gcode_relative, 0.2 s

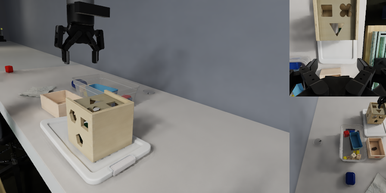R 357 -194 248, -4 -1 -100, -100 -1 4, 85. Camera 72 -748 348, 68 66 -32, 71 -70 6

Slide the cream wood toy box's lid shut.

M2
